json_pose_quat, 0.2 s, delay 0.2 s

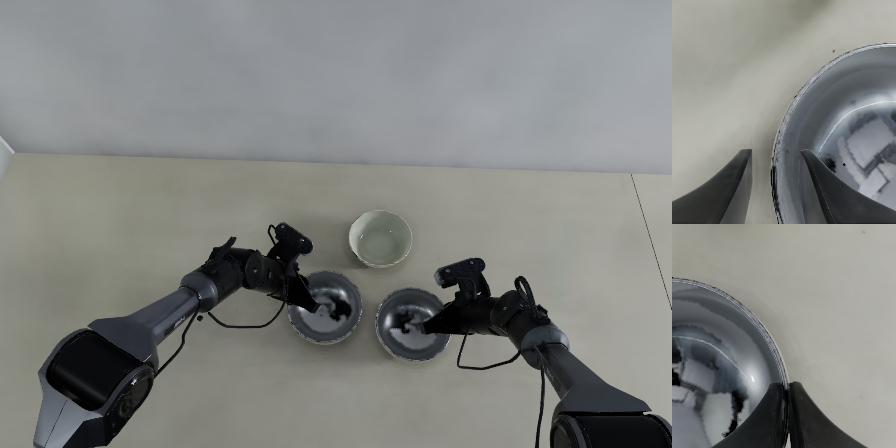R 361 -224 63, 35 27 -90, 37 -92 -13, 4. L 404 51 60, 25 -34 -91, -63 -77 11, 26. Camera 47 -41 931, 49 3 -87, 5 -100 -1
{"right": {"position": [0.361, -0.224, 0.063], "rotation": [0.104, -0.959, -0.171, -0.199], "gripper": 0.004}, "left": {"position": [0.404, 0.051, 0.060], "rotation": [0.121, 0.924, -0.317, 0.178], "gripper": 0.026}}

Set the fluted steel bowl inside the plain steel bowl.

{"right": {"position": [0.361, -0.224, 0.073], "rotation": [0.105, -0.960, -0.170, -0.198], "gripper": 0.000}, "left": {"position": [0.403, 0.055, 0.069], "rotation": [0.121, 0.924, -0.316, 0.180], "gripper": 0.028}}
